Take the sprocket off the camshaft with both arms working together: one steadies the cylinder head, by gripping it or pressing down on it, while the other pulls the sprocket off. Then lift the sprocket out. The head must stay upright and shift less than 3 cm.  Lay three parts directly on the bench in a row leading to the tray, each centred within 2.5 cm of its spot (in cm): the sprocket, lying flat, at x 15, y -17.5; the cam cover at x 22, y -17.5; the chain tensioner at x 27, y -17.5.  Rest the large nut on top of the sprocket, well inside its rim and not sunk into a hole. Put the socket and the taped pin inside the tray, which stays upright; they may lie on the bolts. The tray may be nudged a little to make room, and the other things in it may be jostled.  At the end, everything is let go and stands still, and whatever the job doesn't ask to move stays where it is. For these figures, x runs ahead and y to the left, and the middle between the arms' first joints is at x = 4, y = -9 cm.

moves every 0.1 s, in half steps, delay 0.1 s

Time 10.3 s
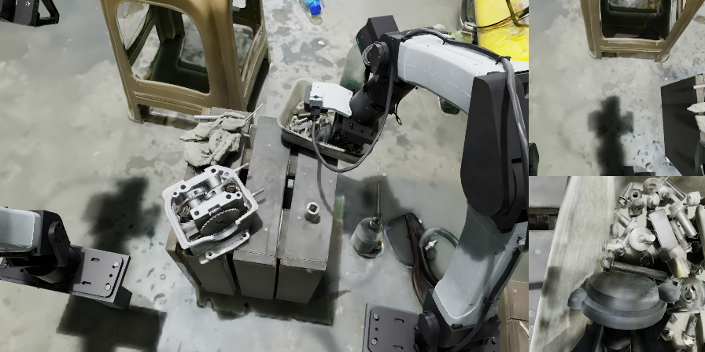C563 R533667356464593500512505599019 L417601366507588546599501483098

hold
R503496492496500502490
R505490487494500500490
R513470488494500500490
R520452492494502500490
R521432494497508499490
R522418491501514497490
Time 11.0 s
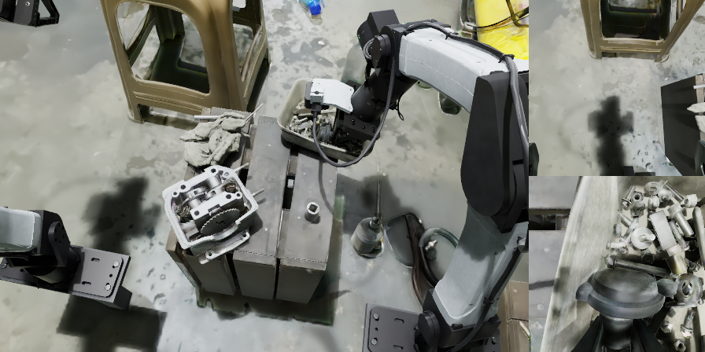C563 R534663357465594498512507599019 L417601366507588546599501483098

R508426467504518494490
R492436445506524493490
R479460427503526490490
R465484415500526489490
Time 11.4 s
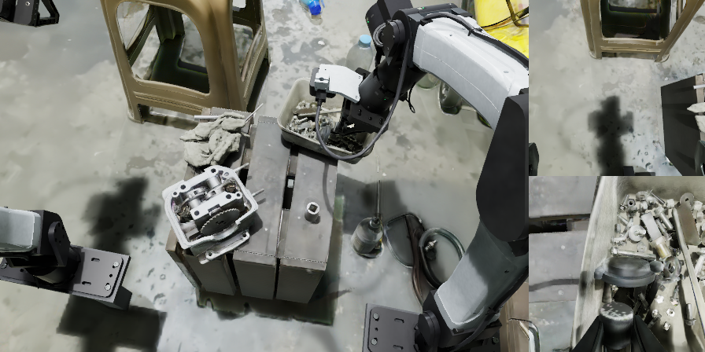C563 R533652351468595504520503598019 L417601366507588546599501483098

R463502425501526491490
R465508435505526491490
R470518454508524493490
R474526468508522494490
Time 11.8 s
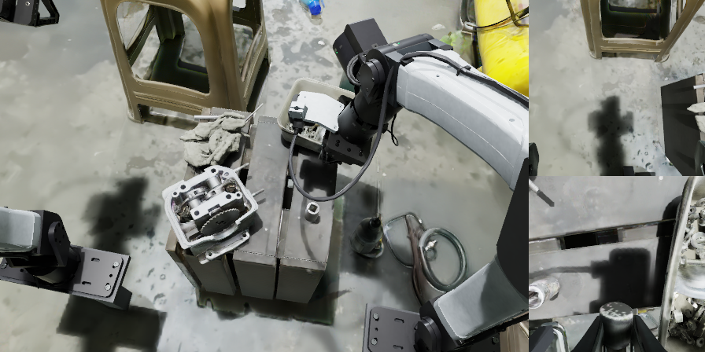C563 R527653339473596504526503597019 L417601366507588546599501483098

R483538485507520495490
R492544497505516496490
R496542506506514498490
R497544508506510500490
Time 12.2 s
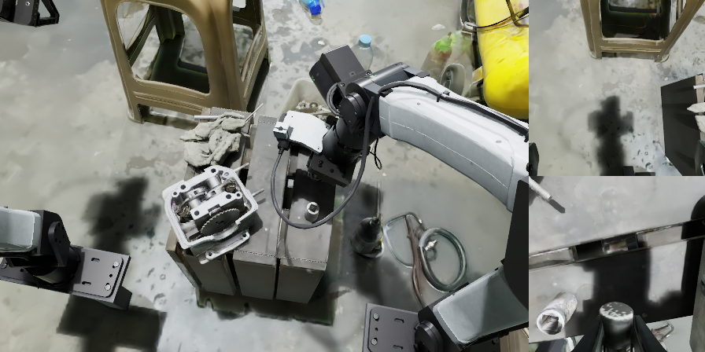C563 R523659335476597507533501595019 L417601366507588546599501483098

R496546506504508498490
R495544504502506499490
R496530506
R497526503
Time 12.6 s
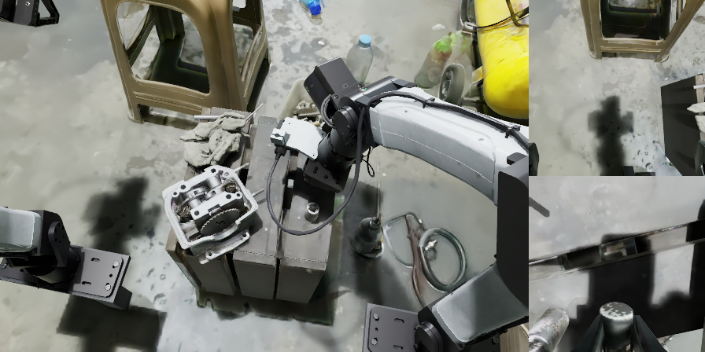C563 R522665335477597508535500594019 L417601366507588546599501483098

R498524501
R501524497
R500528496
R501528497
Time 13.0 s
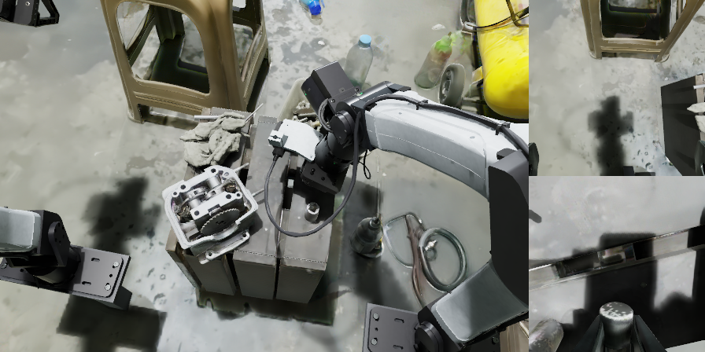C563 R522667336477597509535500594019 L417601366507588546599501483098

R501524497
R501524497
R501522497499502498490
R502520495
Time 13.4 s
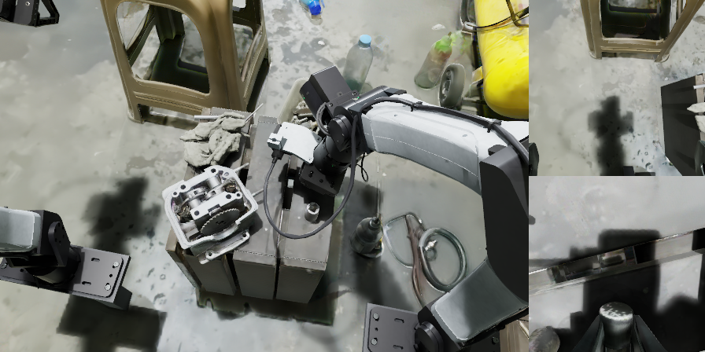C563 R521669336477597509535500594019 L417601366507588546599501483098

R504518494
R504512494
R504512494
R506512493499502498514
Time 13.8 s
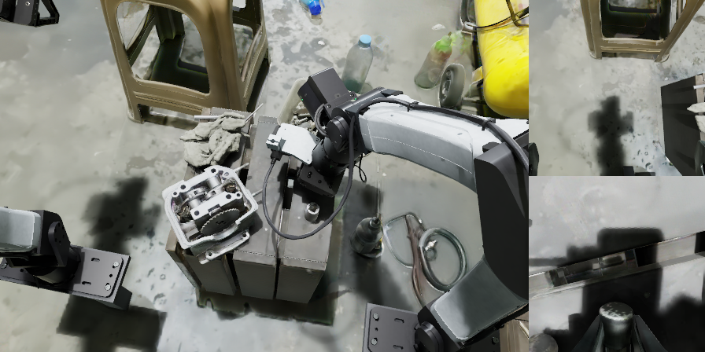C563 R521670336477597509535500594019 L417601366507588546599501483098

R506512493499502498508
R505510496499502498507
R502504499
hold
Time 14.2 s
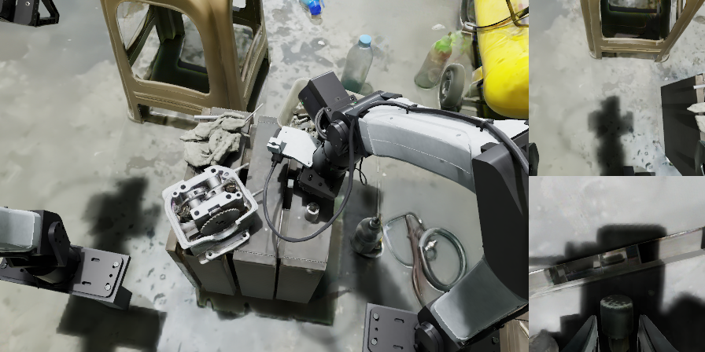C563 R521671335478597509536500593027 L417601366507588546599501483098

hold
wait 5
R507490491495504498500
R513480484492510497500
R516460481491522495510
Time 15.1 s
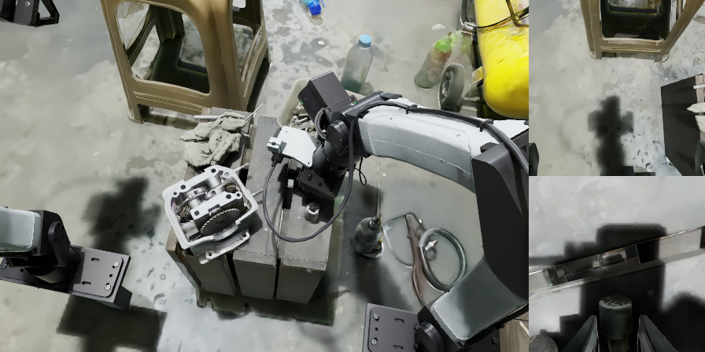C563 R522671334479597507538501593027 L417601366507588546599501483098

R514440486496532495510
R504424488501542497506
R498418490504550498500
R500434478501554497500
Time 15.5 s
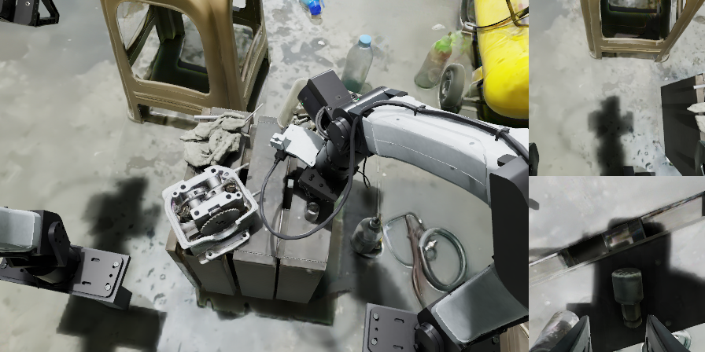C563 R523666331483598507550502587036 L417601366507588546599501483098

R503450471500556496500
R505464465498554496500
R505470465498552496500
R508476467498548496500
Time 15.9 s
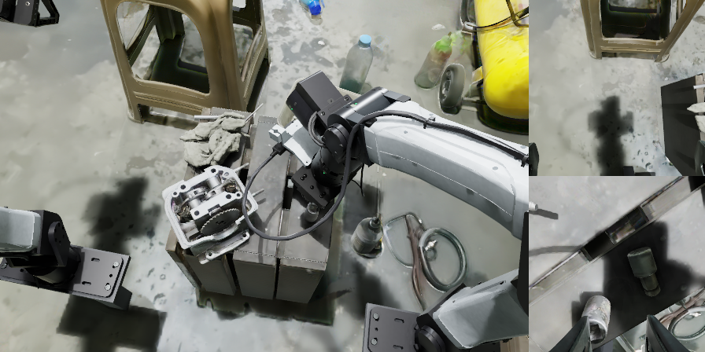C563 R522660327486599510568502573036 L417601366507588546599501483098

R511482468498544496500
R511484478498532496500
R510488483501528497500
R509492485501524497500
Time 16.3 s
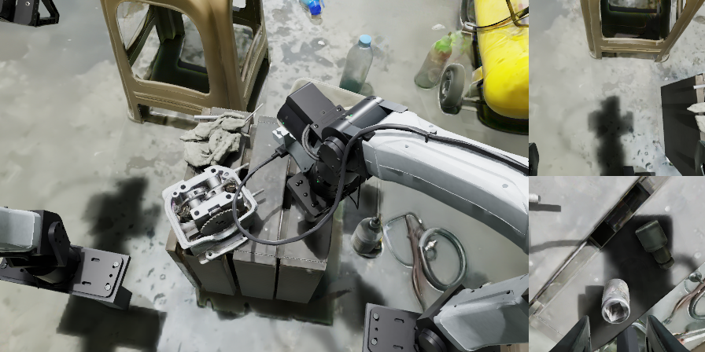C563 R522659322490599510581502559036 L417601366507588546599501483098

R507492486503520497500
R506494489504516498500
R506496493504514498500
R507494495504510500500
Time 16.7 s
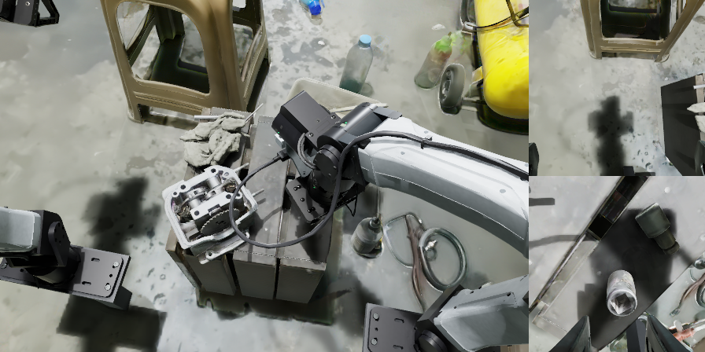C563 R522660319493599509585501552036 L417601366507588546599501483098

R504496500504508500500
R503498503505506502500
R500496506507504501500
R500492506507504501500
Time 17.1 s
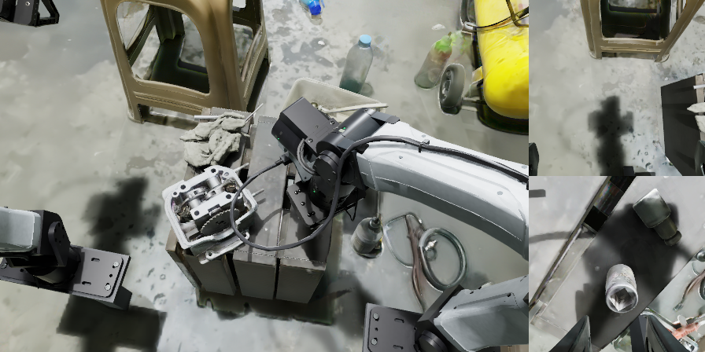C563 R523662318495600508587501549036 L417601366507588546599501483098

R499488509507502501500
R501488508505502502500
R501488508505500502500
R500488506505500502500
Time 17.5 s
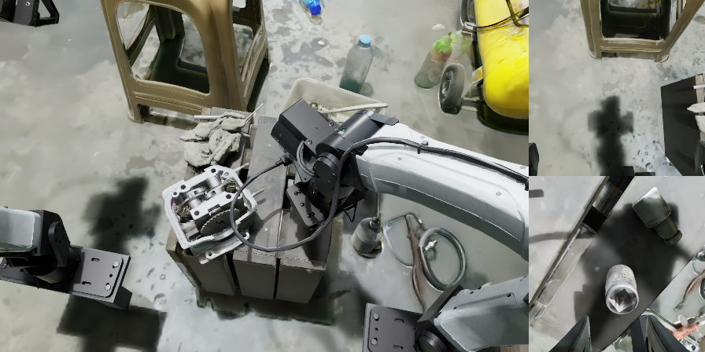C563 R523662318495599509587500548036 L417601366507588546599501483098

R500490506
R500490506
R500494504
R500498504
hold
